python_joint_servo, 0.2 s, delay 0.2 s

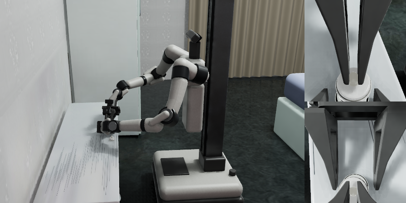R joints -24 43 -37 -112 14 29 -50, 504 -16 35, 11 74 -66, 99 -14 0, 6. L joints -21 31 -31 -86 11 -3 -72, 509 4 11, -13 -88 -45, -99 15 0, 39. Torso joints 243. Base. Camera 416 1811 826, -8 -94 -34, -100 9 0
right.servo_j([-0.414, 0.757, -0.648, -1.954, 0.240, 0.499, -0.870])
right.gripper.move(0.006)
left.servo_j([-0.374, 0.535, -0.549, -1.493, 0.198, -0.050, -1.253])
left.gripper.move(0.039)
torso.move(0.243)
base.move(0.000, 0.000, 0.000)

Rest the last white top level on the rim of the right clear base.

right.servo_j([-0.416, 0.731, -0.653, -1.934, 0.226, 0.499, -0.870])
right.gripper.move(0.003)
left.gripper.move(0.038)
